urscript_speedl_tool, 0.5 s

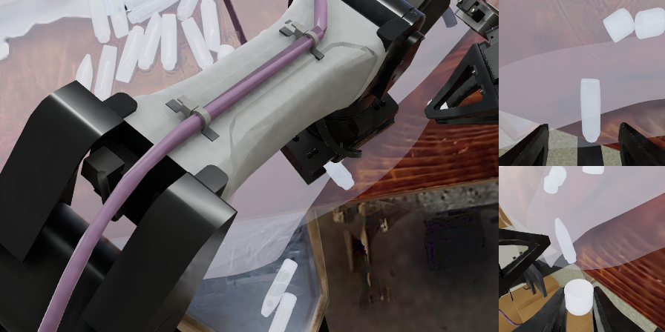R 192 620 260, -75 63 -20, 63 77 7, 17. L 73 637 229, 1 100 1, 81 -1 59, 48. Camera 689, 0 95 31, 100 0 0

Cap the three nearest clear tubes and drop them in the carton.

speedl(in_tool([-0.004, 0.001, -0.003, 0.03, 0.00, 0.00]), a=5) # right
rq_move(255) # right
speedl(in_tool([-0.003, 0.009, 0.004, 0.00, 0.01, -0.01]), a=5) # left
rq_move(117) # left
